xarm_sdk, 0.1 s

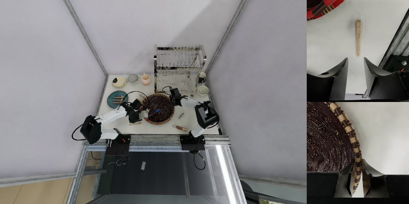R 328 -169 46, 52 11 -85, 22 -98 1, 14. L 148 183 75, 3 -18 -98, -99 -17 0, 32. Camera -190 -4 979, 50 2 -87, 1 -100 -2
right.set_servo_cartesian([327.5, -169.0, 46.1, 179.2, -32.1, 13.0])
right.set_gripper_position(134)
left.set_servo_cartesian([147.8, 182.7, 74.9, 179.9, -10.7, -80.4])
left.set_gripper_position(308)

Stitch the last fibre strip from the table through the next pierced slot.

right.set_servo_cartesian([322.6, -175.7, 43.3, 177.7, -30.8, 13.3])
right.set_gripper_position(0)
left.set_servo_cartesian([149.0, 162.0, 75.7, 179.0, -15.1, -81.3])
left.set_gripper_position(311)
